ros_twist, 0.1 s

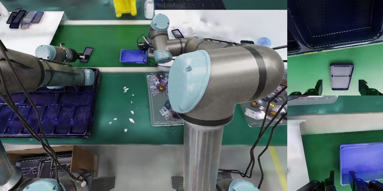R 741 -24 61, 34 15 -93, 2 99 17, 31. L 725 382 44, 64 -13 -76, 19 98 -1, 71. Camera 79 1 763, 46 0 -89, 0 -100 0

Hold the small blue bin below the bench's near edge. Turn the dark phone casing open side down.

right_twist: {linear: {x: 0.003, y: 0.008, z: -0.066}, angular: {x: 0.00, y: 0.00, z: 0.00}}
right_gripper: {position: 0.032}
left_twist: {linear: {x: 0.001, y: 0.000, z: -0.042}, angular: {x: 0.00, y: 0.00, z: 0.00}}
left_gripper: {position: 0.072}
